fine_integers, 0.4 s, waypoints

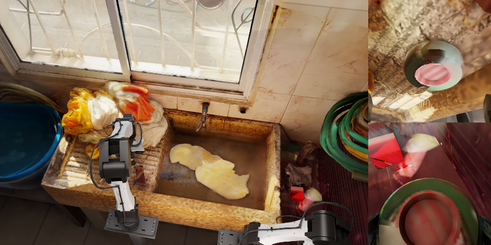R 117 -523 95, 78 -31 -55, -37 -93 -2, 89. L 250 347 233, -18 33 -93, -77 -64 -8, 98. Camera -338 -43 1414, 58 10 -81, 16 -99 0
11735,-52334,9516,25728,-5126,13999,8946,24964,34738,23333,-26117,12057,4557,9765

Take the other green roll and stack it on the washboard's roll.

11592,-52229,9212,25848,-5293,13736,6594,24439,34196,22913,-26308,12229,4600,9820
